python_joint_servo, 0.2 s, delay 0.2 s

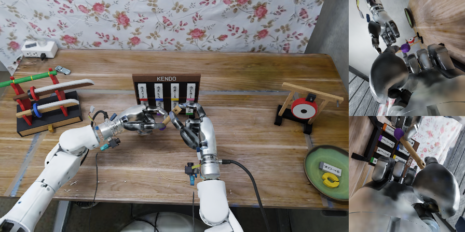R joints -84 -6 -18 -120 -9 3 -17, 486 -39 255, 61 70 38, -79 57 22, 32, tips 29 -137 246, 30 -179 245, 29 -143 144, 51 -138 138, 63 -148 117. L joints 43 30 27 -75 -28 -16 -46, 488 -1 188, -44 -90 6, 84 -43 -32, 10, tips -39 159 225, -39 181 226, -14 157 133, 6 160 130, 24 168 117. Camera 32 -28 877, 57 0 -82, -1 -100 0
right.servo_j([-1.458, -0.104, -0.319, -2.100, -0.157, 0.059, -0.305])
right.gripper.move(0.032)
right.move_thumb(0.029, -0.137, 0.246)
right.move_index(0.030, -0.179, 0.245)
right.move_middle(0.029, -0.143, 0.144)
right.move_ring(0.051, -0.138, 0.138)
right.move_little(0.063, -0.148, 0.117)
left.servo_j([0.747, 0.516, 0.477, -1.309, -0.482, -0.280, -0.795])
left.gripper.move(0.010)
left.move_thumb(-0.039, 0.159, 0.225)
left.move_index(-0.039, 0.181, 0.226)
left.move_middle(-0.014, 0.157, 0.133)
left.move_ring(0.006, 0.160, 0.130)
left.move_little(0.024, 0.168, 0.117)

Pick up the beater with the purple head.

right.servo_j([-1.478, -0.138, -0.274, -2.117, -0.065, 0.065, -0.230])
right.gripper.move(0.034)
left.gripper.move(0.000)
